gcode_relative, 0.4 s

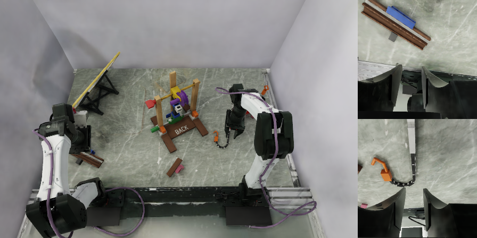R 277 -272 56, -3 0 -100, -21 -98 0, 31. L 162 358 147, 29 9 -95, 11 -99 -6, 35. Camera -180 -11 963, 51 -2 -86, -1 -100 1

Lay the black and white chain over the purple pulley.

T1 G91 G1 X0.9 Y-0.5 Z-14.7 A-0.1 B-0.3 C-0.5 S29.8
T2 G91 G1 X-0.9 Y0.0 Z-0.9 A-0.1 B0.2 C0.3 S36.3
